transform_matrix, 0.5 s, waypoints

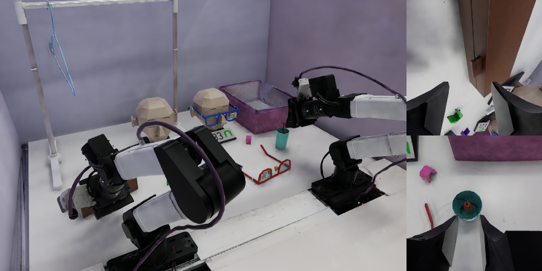R 253 -303 125, 89 -3 -46, -4 -100 0, 24. L 224 344 59, 60 16 -79, 76 22 62, 55. Camera -466 417 610, 78 -39 -49, -45 -89 1
right matrix: 0.463 -0.036 0.886 0.253 -0.017 -0.999 -0.031 -0.303 0.886 -0.001 -0.463 0.125; gripper: 0.024
left matrix: -0.269 0.756 0.596 0.224 0.963 0.219 0.157 0.344 -0.012 0.616 -0.787 0.059; gripper: 0.055

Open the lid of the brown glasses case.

right matrix: 0.470 -0.036 0.882 0.253 -0.015 -0.999 -0.032 -0.303 0.882 0.002 -0.471 0.124
left matrix: -0.304 0.725 0.618 0.230 0.953 0.234 0.193 0.352 -0.005 0.648 -0.762 0.069; gripper: 0.054
